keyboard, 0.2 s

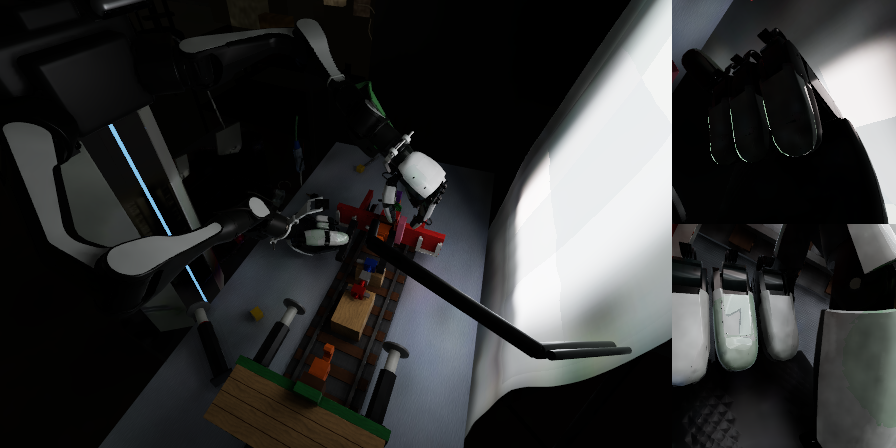R 23 591 498, 82 12 -56, -21 -85 -49, 14, tips 39 88 66, 40 48 70, 23 74 8, 39 72 -5, 53 72 -17. L 154 513 495, -28 77 -58, 91 0 -42, 33, tips 27 -102 74, 31 -43 75, 20 -74 9, 32 -73 -5, 47 -73 -20. Camera 679, 0 73 68, 100 0 0

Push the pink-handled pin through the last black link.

R> d6 f1 s1 k1 q1 x14 L> z5
